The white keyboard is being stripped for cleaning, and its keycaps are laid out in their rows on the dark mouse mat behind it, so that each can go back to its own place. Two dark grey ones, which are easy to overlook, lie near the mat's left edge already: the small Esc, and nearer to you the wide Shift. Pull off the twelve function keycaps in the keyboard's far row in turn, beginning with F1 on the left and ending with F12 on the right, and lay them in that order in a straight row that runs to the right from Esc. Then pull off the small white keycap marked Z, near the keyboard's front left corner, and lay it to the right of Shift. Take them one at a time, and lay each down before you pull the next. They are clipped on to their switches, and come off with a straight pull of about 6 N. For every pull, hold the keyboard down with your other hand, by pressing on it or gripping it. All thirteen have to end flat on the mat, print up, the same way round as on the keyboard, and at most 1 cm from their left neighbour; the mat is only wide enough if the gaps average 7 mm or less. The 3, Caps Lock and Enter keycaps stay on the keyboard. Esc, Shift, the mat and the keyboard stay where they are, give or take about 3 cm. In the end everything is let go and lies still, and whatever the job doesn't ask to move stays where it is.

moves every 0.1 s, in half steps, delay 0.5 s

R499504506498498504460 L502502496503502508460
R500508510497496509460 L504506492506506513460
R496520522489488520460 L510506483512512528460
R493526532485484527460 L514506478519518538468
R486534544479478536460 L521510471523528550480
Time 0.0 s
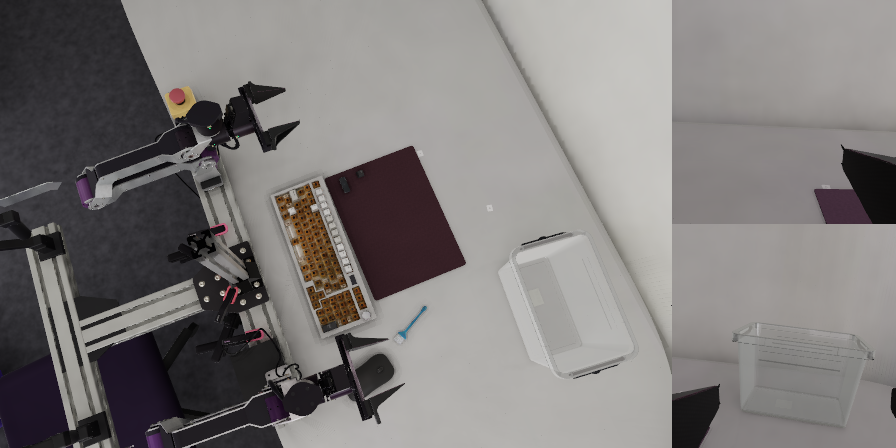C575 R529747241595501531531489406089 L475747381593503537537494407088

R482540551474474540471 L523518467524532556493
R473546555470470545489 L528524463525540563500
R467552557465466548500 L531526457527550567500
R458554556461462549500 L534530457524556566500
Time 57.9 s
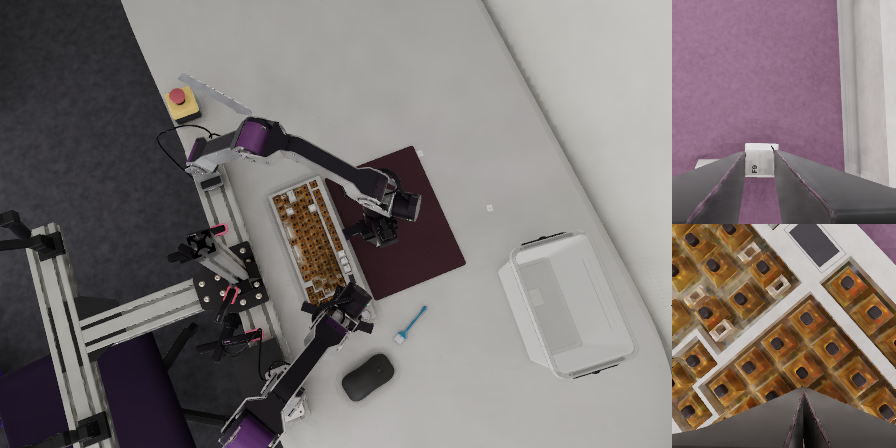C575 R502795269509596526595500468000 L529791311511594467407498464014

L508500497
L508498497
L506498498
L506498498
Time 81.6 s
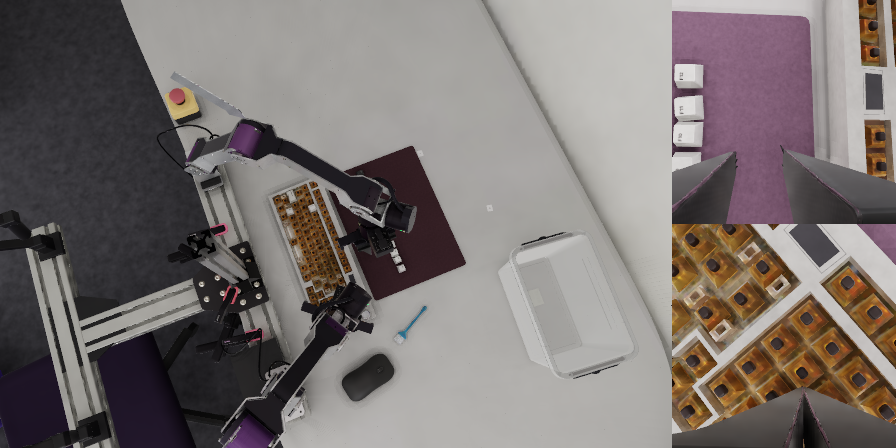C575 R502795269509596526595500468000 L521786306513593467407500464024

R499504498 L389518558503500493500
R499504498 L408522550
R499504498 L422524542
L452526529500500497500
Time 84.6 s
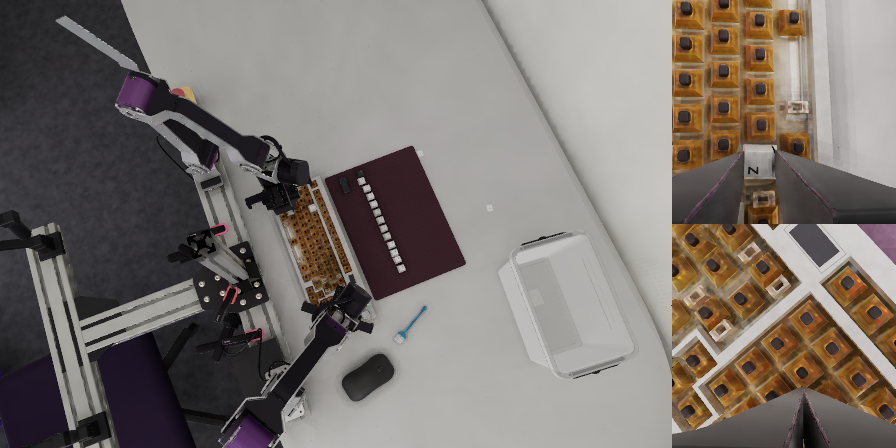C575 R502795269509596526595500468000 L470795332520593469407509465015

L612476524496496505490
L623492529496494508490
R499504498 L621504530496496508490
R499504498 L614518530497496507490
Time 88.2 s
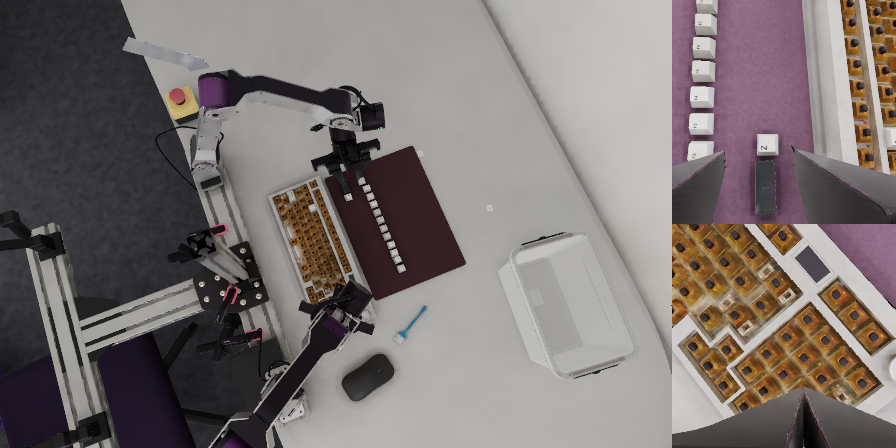C575 R501782268507597523595501467000 L509778348514587453406497466035

R502490503 L497490507
R502492503 L496496498
R502494503 L496496498
R502494503 L496496498
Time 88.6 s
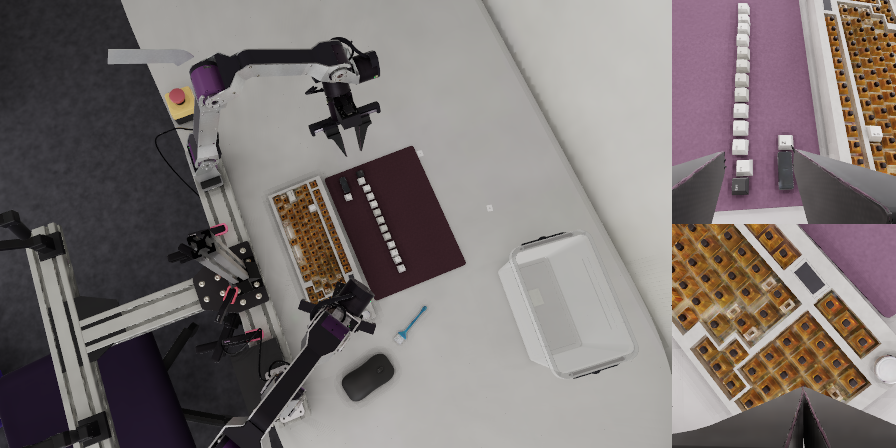C575 R501778268508597524595500467000 L510763359523576439406500465035

R502494503 L496496498
R502496503 L496498498
L499498498
hold
hold
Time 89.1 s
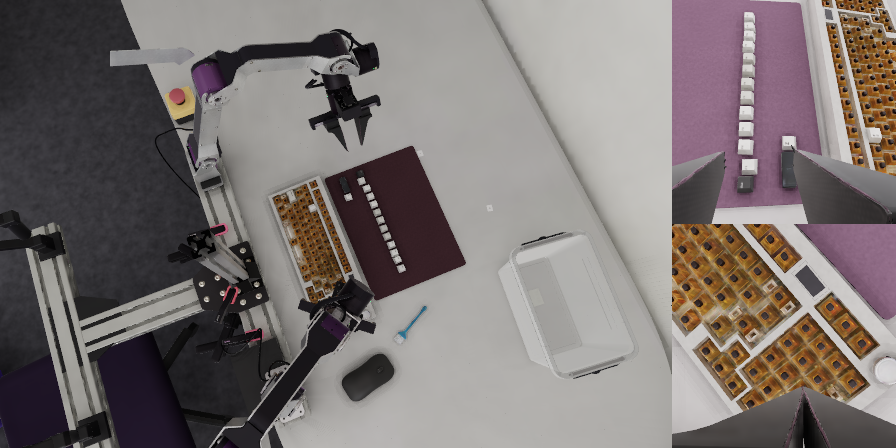C575 R501777269508597524595500468000 L510761362524573437407499464035

L504514495507502503500
L509530492513502505500
L521558481523502508500
L525582473529502514500
L522602465530502515500
L516614464530502518500
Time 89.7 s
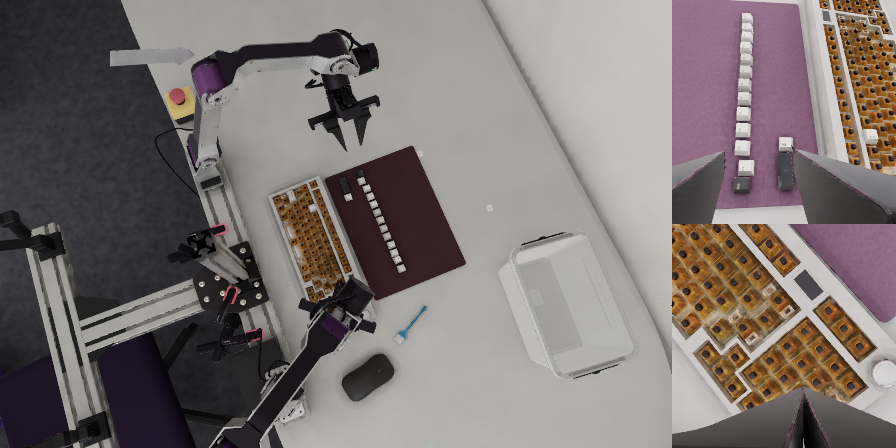C575 R502776269509597525594500467000 L510761361524574437407498464035

L508614470524504517500
L504608475517504515500
L496590483511502512500
L490574490506502508500
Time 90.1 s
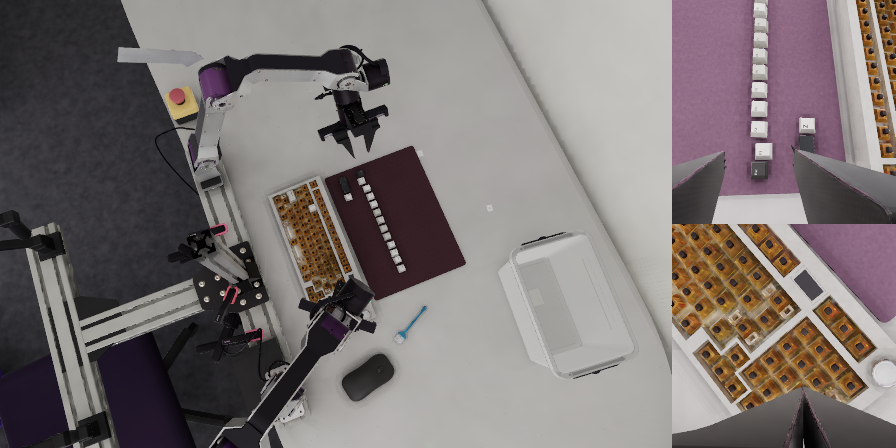C575 R502776269509597525594500467000 L516770360521585451407501462035

L487554495502500506500
L486542498
L486532498
L486526498
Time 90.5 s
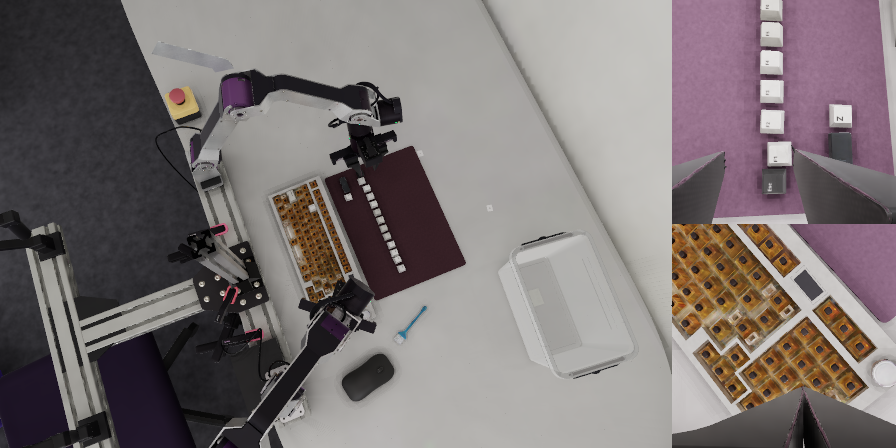C575 R502776269509597525594500467000 L520788355515592465407501463035

L486518498
L488514496
L489512498
L489512498
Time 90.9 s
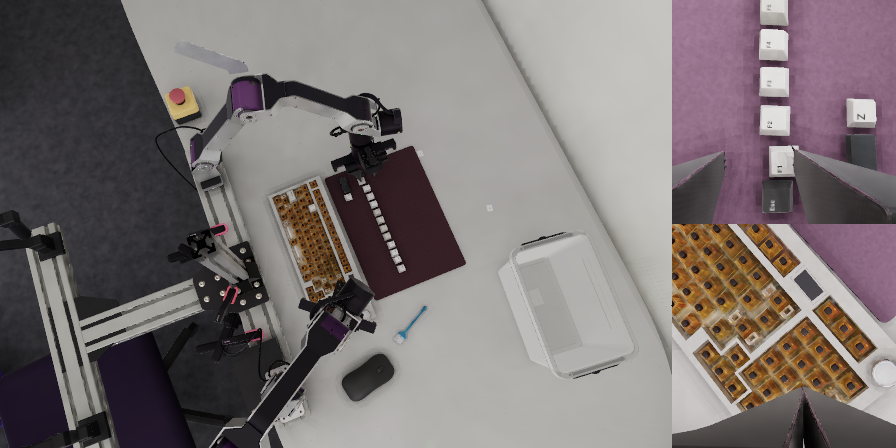C575 R502776269509597525594500467000 L520796355514593466407500464035

L489512498
L489512498
L489510498
L489510498
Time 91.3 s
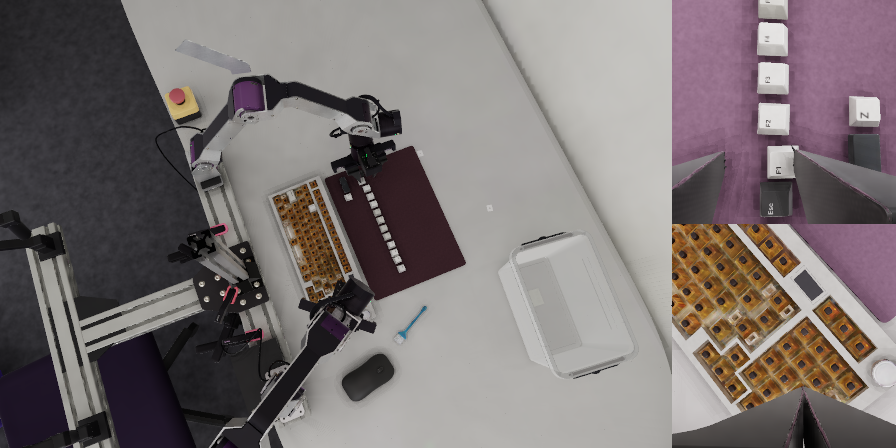C575 R502776269509597525594500467000 L520797355513593466407500463035

L491510497
L492508499
L492508499
L492504499502502506500
L492498499501502509500
L486498498501502509500
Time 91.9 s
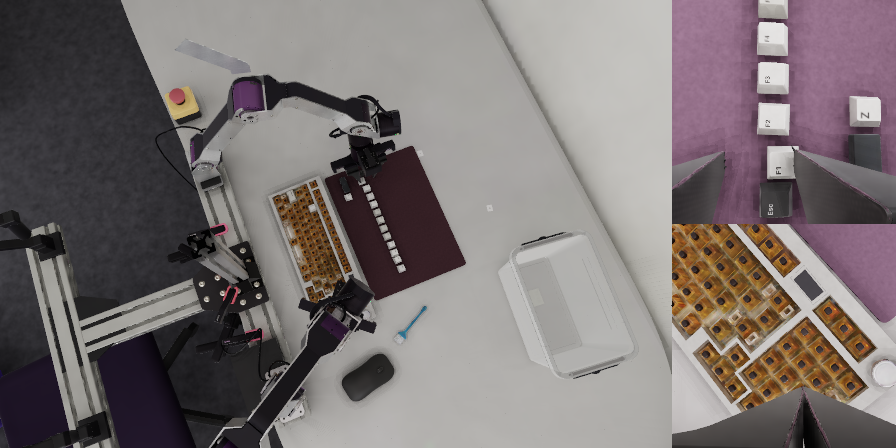C575 R502776269509597525594500467000 L520797355514593466407501463035

L493494497
L504492499
L504496499
L502504499
L503506500
L504504499
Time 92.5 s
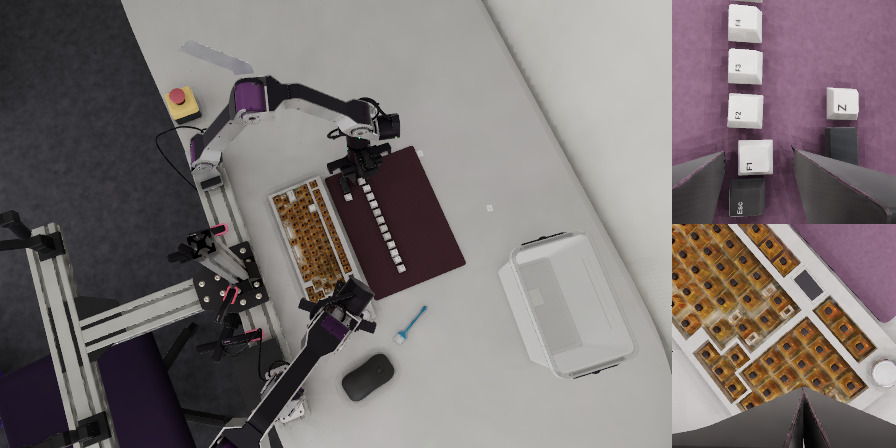C575 R502776269509597525594500467000 L516799354507594467407494464035

L504506499
L504504499
L506504501
L506504501
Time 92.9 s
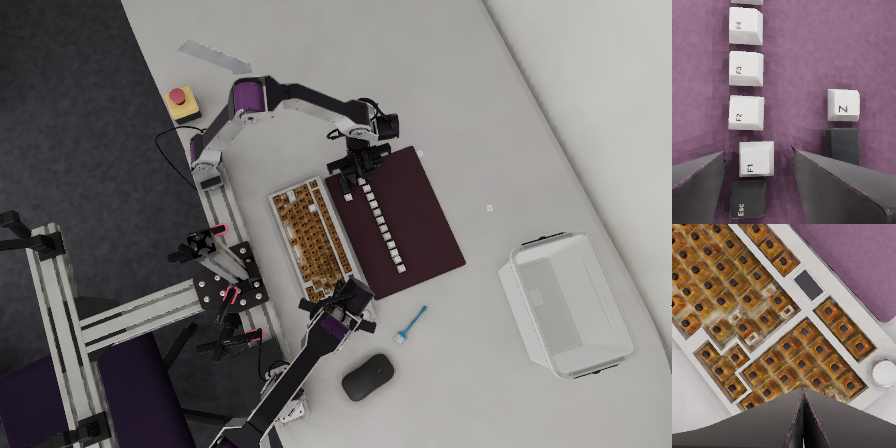C575 R502776269509597525594500467000 L517799354509594467407496464035

L504504499
L504504499
L504504499
L506504501
L506504501
L504500499499500496465
L504498499498498494465
L496496498498500497479
L494496499497500500485
L500492500498500501485
L503490500500500500485
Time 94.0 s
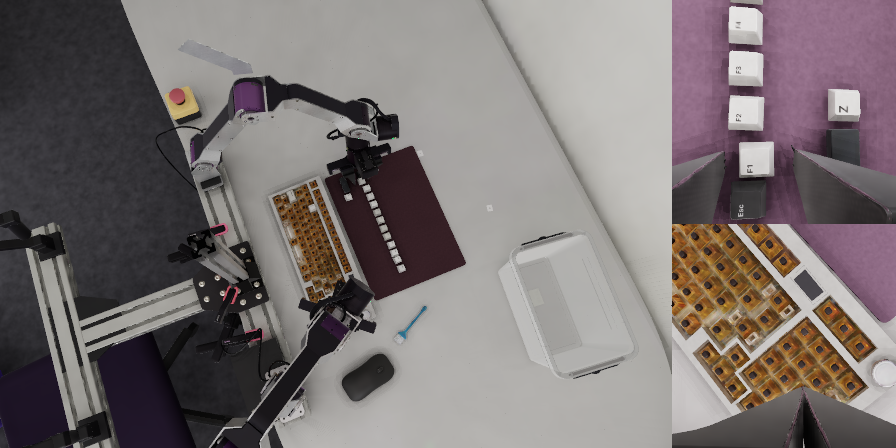C575 R502776269509597525594500467000 L517799354510594467407497464028

L508490501
L514490502
L514494502
L514496502
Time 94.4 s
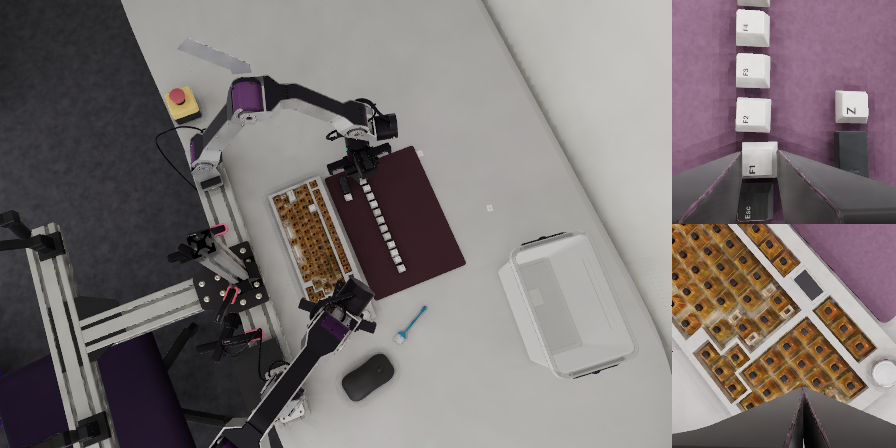C575 R502776269509597525594500467000 L517799354512594467407499464017

L514496502
L513496501
L511496502
L511496502
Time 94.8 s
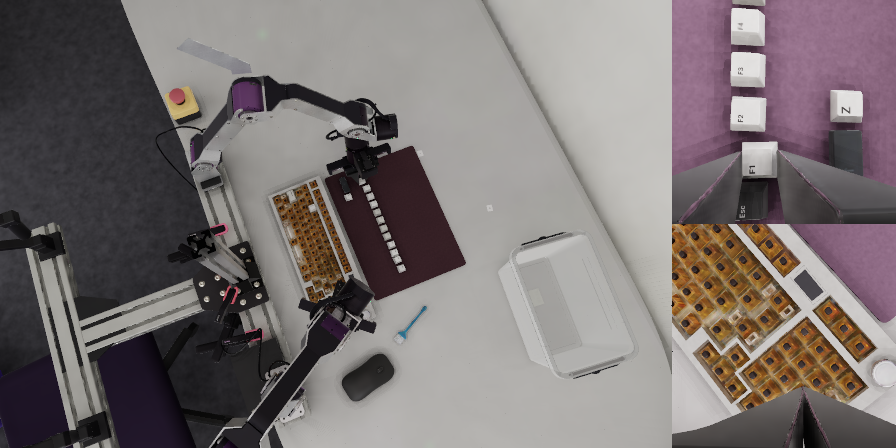C575 R502776269509597525594500467000 L517799354510594467407497464017

L511496502
L511496502
L511496502
L511496502
L511490502
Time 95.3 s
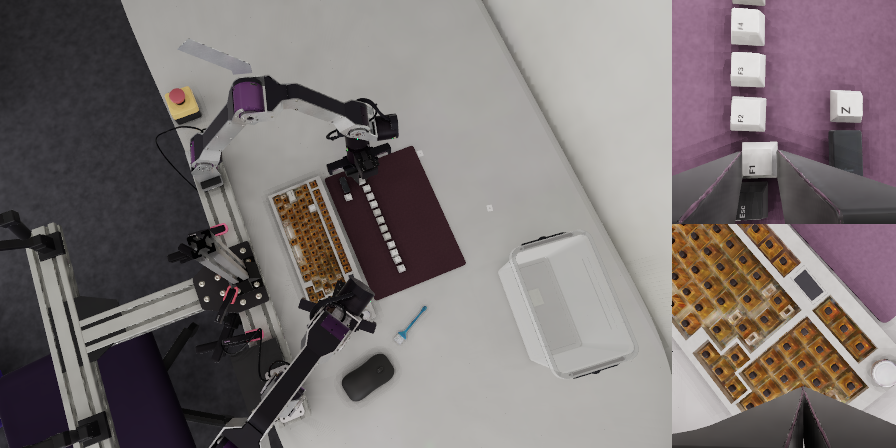C575 R502776269509597525594500467000 L517799354510594467407497464017

L511484502
L511482502
L510480500
L510486500
L510490500
L508494501
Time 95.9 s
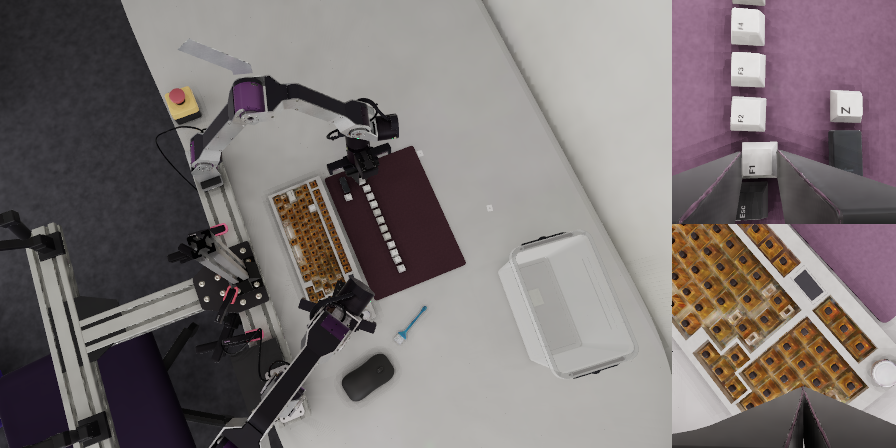C575 R502776269509597525594500467000 L517799354510594467407497464017

L508496501
L507498500
L507496500
L506494501
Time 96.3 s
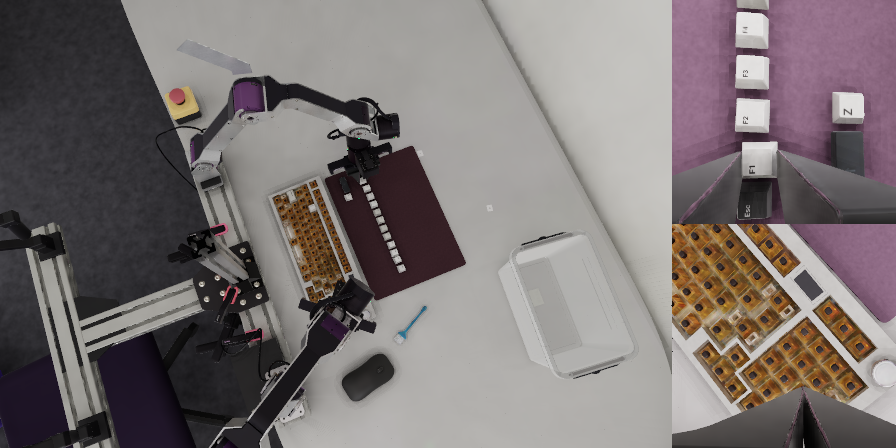C575 R502776269509597525594500467000 L517799354510594467407497464017

L506494501
L504494499
L506494501
L506494501
L503494500
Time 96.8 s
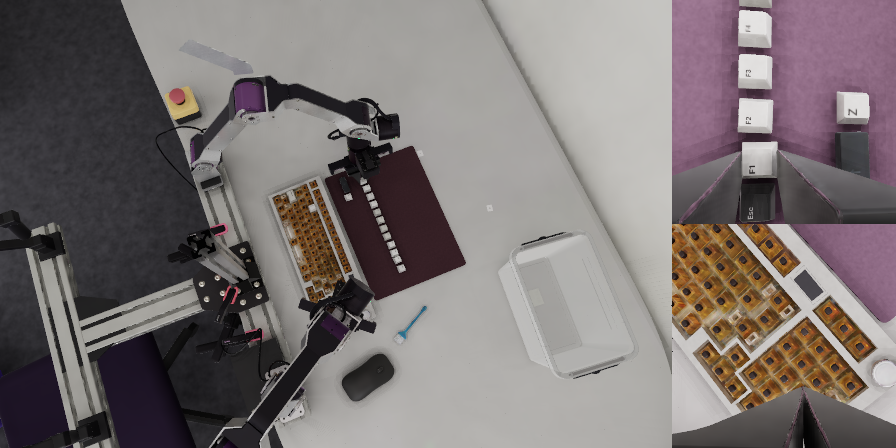C575 R502776269509597525594500467000 L518799354510594467407497464017

L503496500
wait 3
L500500500500500500519
L500502500500500500519
L500500500500500500515
hold
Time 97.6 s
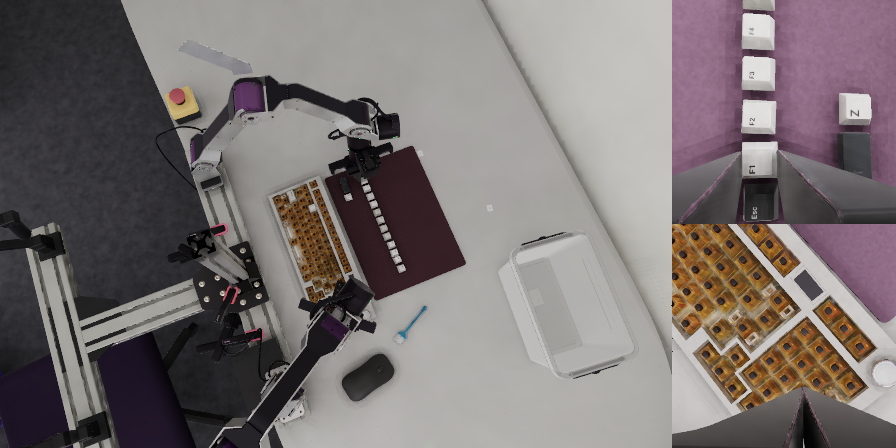C575 R502776269509597525594500467000 L518799354511594467407498464017

L500488500
L500476500
L501458502497500500500
L502444503
L499422508491500494500
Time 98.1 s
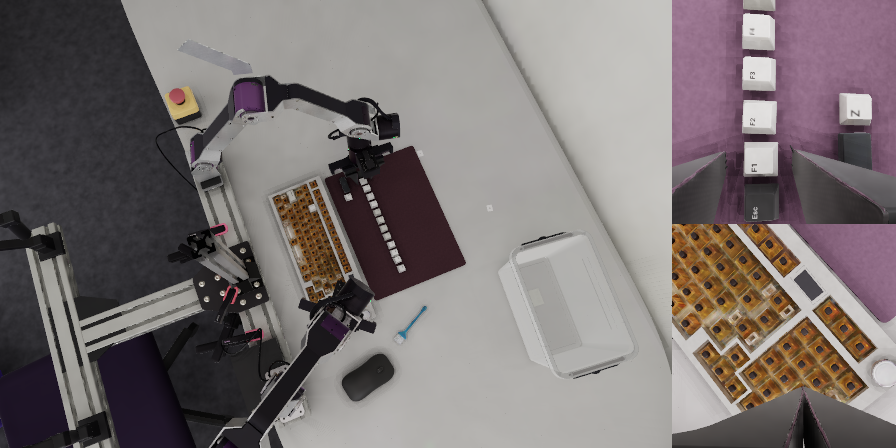C575 R502776269509597525594500467000 L518799354511594467407498464034

L496406515483500490500
L489396527476498487500
L486392532470496485500
L482400534468496486500
